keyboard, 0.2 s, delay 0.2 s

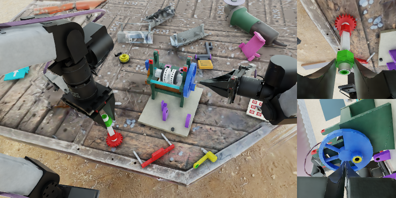R 130 455 417, -85 11 51, -9 93 -36, 0. L -145 446 293, -1 100 0, 56 0 83, 28. Camera 558, -6 78 62, 100 8 0

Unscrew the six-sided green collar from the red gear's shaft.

L> d1 w1 q2 x28
